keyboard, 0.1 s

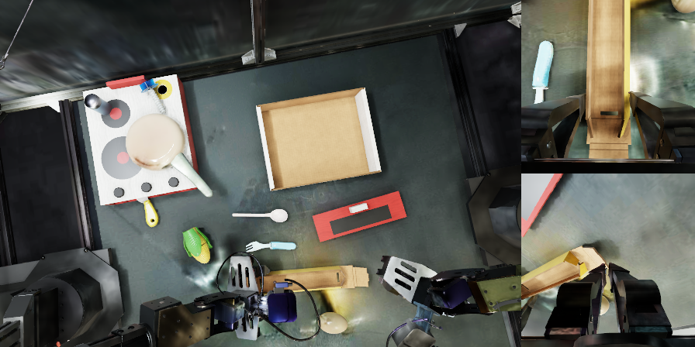R 245 701 -156, -30 94 -15, 85 19 -49, 0. L 16 750 -176, 50 87 5, 9 0 -100, 43. Camera 767, 0 100 7, 100 0 0

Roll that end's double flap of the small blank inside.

R> f2 w1 i3 q9 j1 L> x9
